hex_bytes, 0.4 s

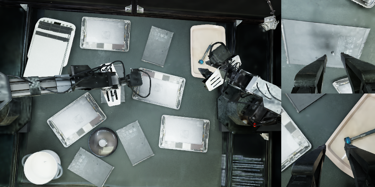R 286 747 156, -36 82 44, 77 0 64, 31. L -74 807 79, 2 100 0, 20 0 -98, 24. Camera 840, 6 100 7, 100 -6 0

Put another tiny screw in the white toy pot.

80080080080080080080A8077FE8478008008009B6
